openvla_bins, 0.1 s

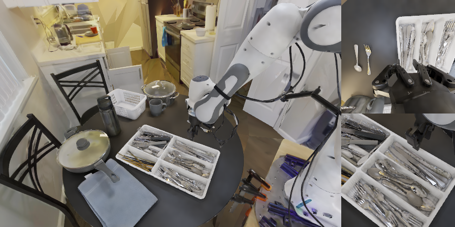R 127 123 904, 1 78 62, -52 54 -66, 49. Camera 793, -2 -77 -64

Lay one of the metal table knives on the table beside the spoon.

127 130 126 128 128 128 141
